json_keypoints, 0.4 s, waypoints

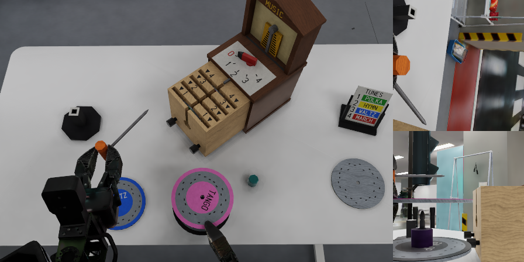R 279 -23 129, 86 51 0, 0 0 -100, 4. L 412 187 208, 93 6 -37, 9 -99 6, 20. Camera 139 -4 858, 44 1 -90, 0 -100 -1
{"right": {"points": [175.4, -84.4, 128.9, 278.5, -23.0, 140.5, 278.5, -23.1, 116.6]}, "left": {"points": [300.9, 179.2, 252.6, 413.8, 167.0, 209.0, 410.1, 206.6, 206.7]}}

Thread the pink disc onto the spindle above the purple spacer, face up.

{"right": {"points": [173.3, -82.8, 122.9, 276.5, -21.6, 132.8, 276.5, -21.6, 112.8]}, "left": {"points": [300.8, 178.5, 252.0, 412.8, 176.4, 207.9, 410.9, 196.3, 206.7]}}
